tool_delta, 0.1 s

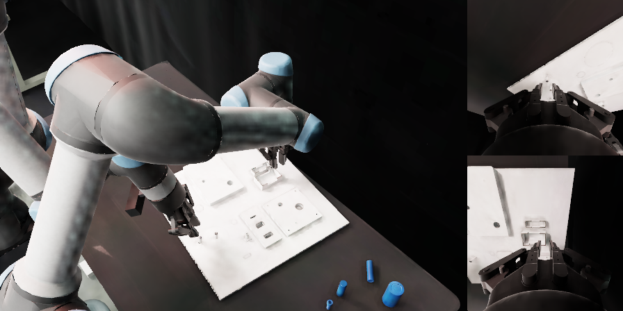R 118 895 808, 8 99 -13, 85 0 53, 20. L -96 892 595, 38 93 -2, 5 0 100, 24. Camera 967, 0 74 68, 100 0 0

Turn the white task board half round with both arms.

R502500455500500500540 L505500452500500500540
